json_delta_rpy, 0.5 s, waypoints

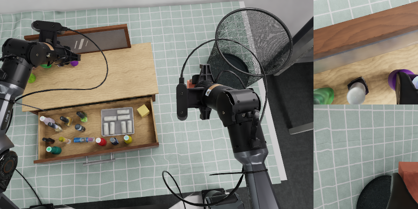R 331 -233 259, 49 16 -86, 87 -2 49, 35. L 509 152 188, 46 -12 -88, -24 -97 0, 17. Camera 124 -103 842, 28 -3 -96, -9 -100 1

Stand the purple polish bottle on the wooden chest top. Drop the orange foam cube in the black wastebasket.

{"right": {"position": {"x": 77.8, "y": -142.9, "z": 71.1}, "rotation": {"roll": -5.9, "pitch": -15.4, "yaw": -16.0}, "grip": 0.00}, "left": {"position": {"x": 5.0, "y": 5.0, "z": 6.2}, "rotation": {"roll": -0.1, "pitch": -1.7, "yaw": 0.8}, "grip": 0.00}}
